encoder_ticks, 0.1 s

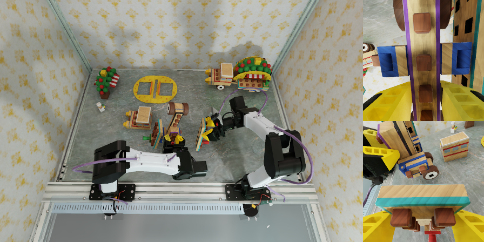R joints 9 88 51 -39 -66 -56, 247 -108 145, -7 92 -39, 95 -6 -30, 63. L joints -79 103 70 -69 -74 93, 196 37 175, 95 19 -27, -11 96 27, 31. Camera -165 3 954, 49 -1 -87, 0 -100 1
2155,3050,2630,1603,1296,1413,63,1149,3222,2839,1263,1207,3105,31

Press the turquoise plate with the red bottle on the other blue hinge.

2193,3047,2579,1781,1232,1385,22,1149,3222,2839,1263,1207,3105,0
